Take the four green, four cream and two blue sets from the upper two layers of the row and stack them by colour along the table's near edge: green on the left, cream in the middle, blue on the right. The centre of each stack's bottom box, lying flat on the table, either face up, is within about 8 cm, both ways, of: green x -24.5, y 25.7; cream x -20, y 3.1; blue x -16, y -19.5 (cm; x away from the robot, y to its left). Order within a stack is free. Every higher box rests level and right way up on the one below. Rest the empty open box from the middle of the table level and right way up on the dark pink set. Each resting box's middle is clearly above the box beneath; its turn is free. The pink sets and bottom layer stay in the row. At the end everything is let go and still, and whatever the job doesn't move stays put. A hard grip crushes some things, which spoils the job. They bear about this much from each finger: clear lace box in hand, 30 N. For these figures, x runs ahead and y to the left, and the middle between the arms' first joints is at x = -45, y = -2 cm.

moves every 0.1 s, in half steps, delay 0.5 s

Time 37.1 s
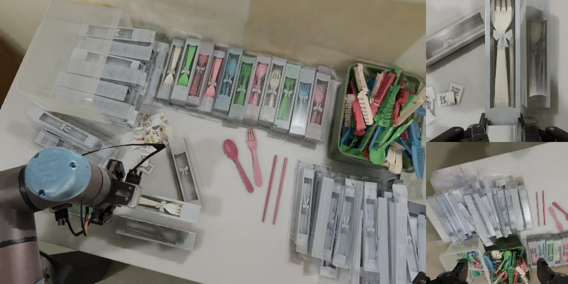C574 R575616236518590541411497545087 L441692275500600500478500403038

L485556446
L492552467
L496546482
L498532490
L499520496
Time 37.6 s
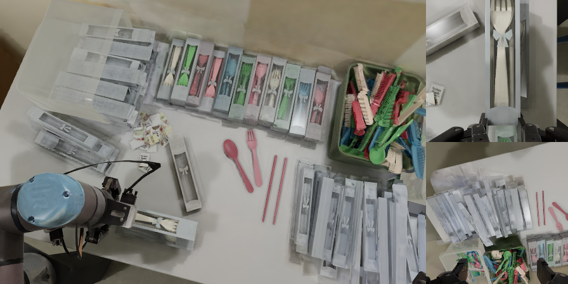C574 R575616236518590541411497545087 L439694264500600500478500403038

L501510498
L502506500
hold
hold
hold
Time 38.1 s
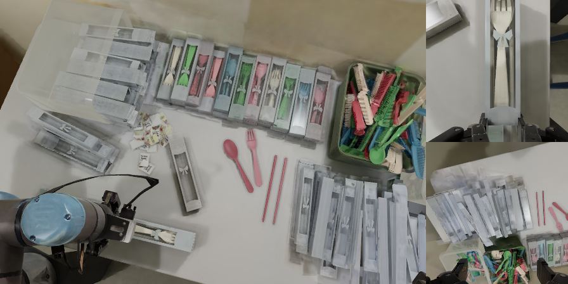C574 R575616236518590541411497545087 L438701259500600500478500403038

hold
hold
hold
L500488500500500500518
L500476500500500500518
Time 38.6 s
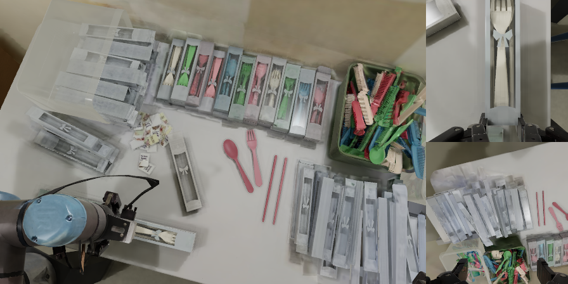C574 R575616236518590541411497545087 L438702259500600500478500402038

L501452504500496500518
L506430509500492500518
L519430537500480500509
L531436562500468500500
L554454606500450500500
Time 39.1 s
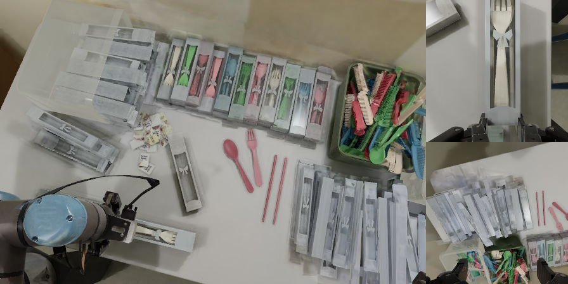C574 R575616236518590541411497545087 L438702259500600500478500402038

L571470642498436500500
L589484674500418500510
L600492698500404498510
L606498713502390500510
L610500721504380499510
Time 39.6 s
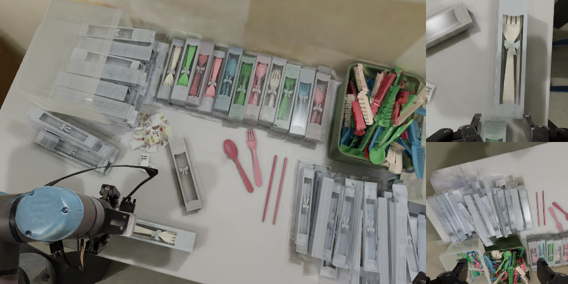C574 R575616236518590541411497545087 L440693262500600500485500401055

L611502725507374504500
L611502726510372506500
L609510727513376511500
L607516725514382515500
L599528711512396518500
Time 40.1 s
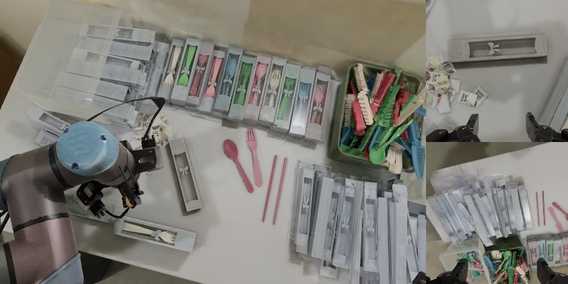C574 R575616236518590541411497545087 L453690287500600500528500404064

L594538696510406518500
L575548659508426517500
L559554626506440515500
L538552583504458509500
L523550552501472506500
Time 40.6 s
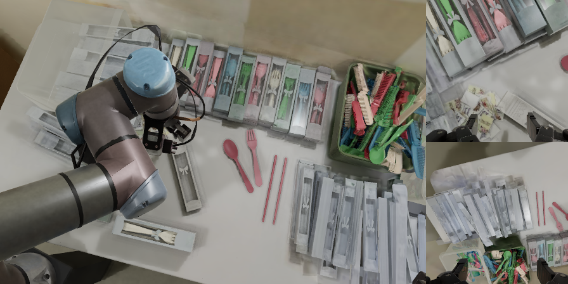C574 R575616236518590541411497545087 L470691321494600504580507441065

L511538528501484504500
L504528516500492502500
L502516508
L501508506
L499502504
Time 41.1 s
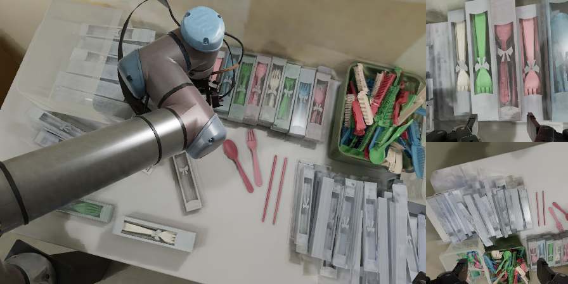C574 R575616236518590541411497545087 L481698343484599504595516475065

hold
hold
hold
hold
hold
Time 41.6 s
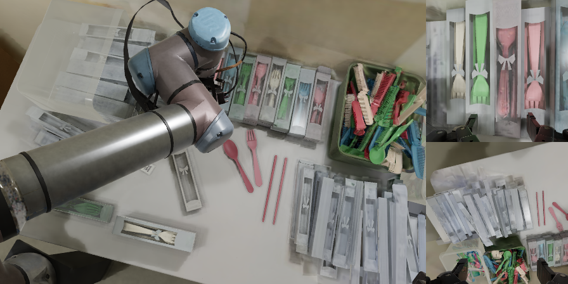C574 R575616236518590541411497545087 L482702345483598503596517479065

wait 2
L504510499
L508520498
L510528498
L512534497
L509528496
L505522497
L503516495
L501512496
L501510496
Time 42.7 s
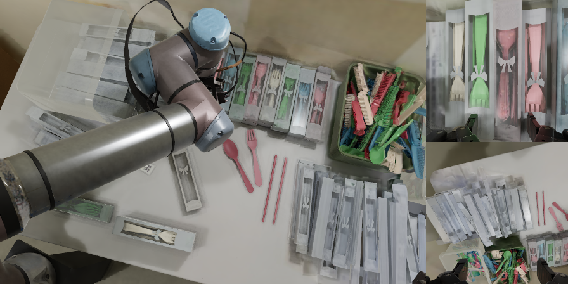C574 R575616236518590541411497545087 L483703346483599504596517480065

L499510496
L500508490
L498506482
L496506474
L495504468
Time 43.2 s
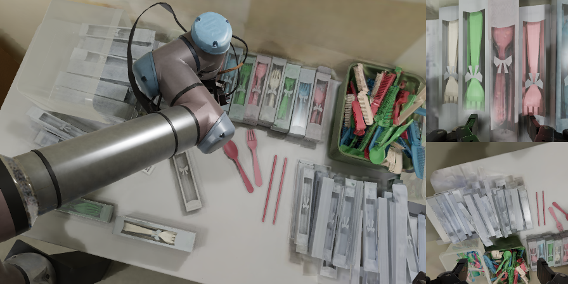C574 R575616236518590541411497545087 L484706346483599504596517480065

L495504472
L494474477
L495444481
L496444484
L500450492
L501470494
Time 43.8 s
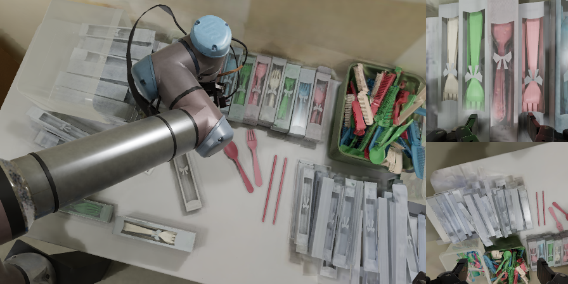C574 R575616236518590541411497545087 L483706345484599504596517480065

L501486496
L500500500
L500500500
hold
hold
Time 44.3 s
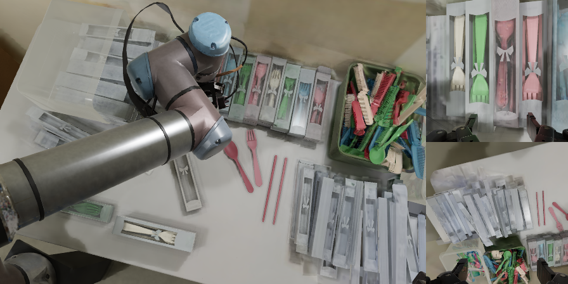C574 R575616236518590541411497545087 L483701342483598504596517480065

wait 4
L493500496500500498490
L486500493499500494490
L470500485497500486490
L456498478495500479490
L446500472494500475500
L441502469493502471500
L452516472496502476500
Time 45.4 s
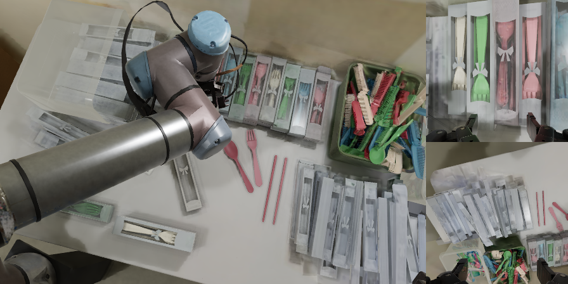C574 R575616236518590541411497545087 L482700342483599503596517480065

L464530480498502482500
L477540489499500488500
L489548496499500494500
L495540503
L497532505
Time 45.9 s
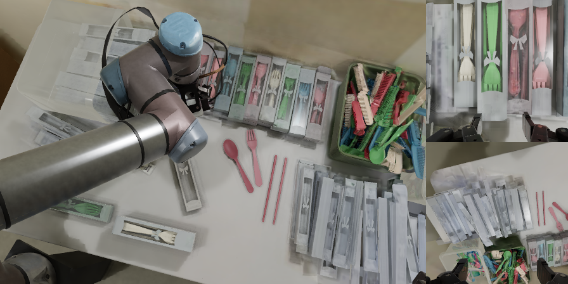C574 R575616236518590541411497545087 L476700339493600501598507479055

L499520506
L499512504
L500506502500500500475
L500502502500500500475
L500500502500500500475
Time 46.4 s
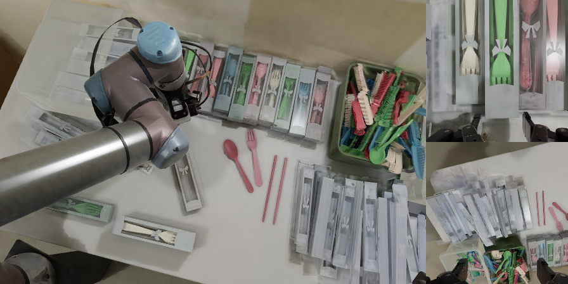C574 R575616236518590541411497545087 L473706337500600500598500479055

hold
L500478498500500500488
L499454496500500500492
L497416486500502500492
L497380478502504500492
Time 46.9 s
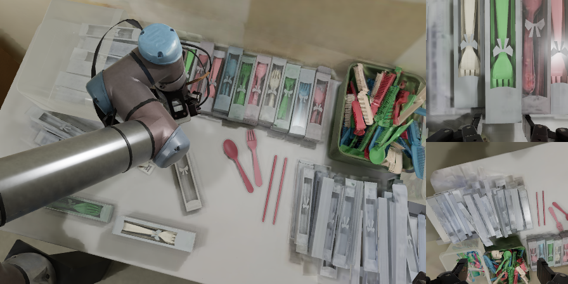C574 R575616236518590541411497545087 L472708338500600500598500479048

L483372455500514500490
L470372435500524500490
L432402411500542500490
L398434391500558500490
L354462378500578500490
